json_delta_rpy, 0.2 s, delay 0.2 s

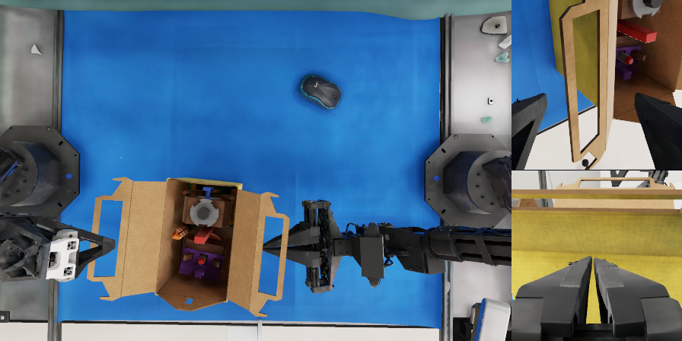R -116 -36 177, -5 99 14, 100 6 0, 0. L -96 235 250, -6 -54 -84, -7 -84 54, 64. Camera 3 -3 722, 2 0 -100, 2 -100 0

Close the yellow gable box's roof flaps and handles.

{"right": {"position": {"x": -0.8, "y": 6.1, "z": 0.9}}, "left": {"grip": 1.00}}
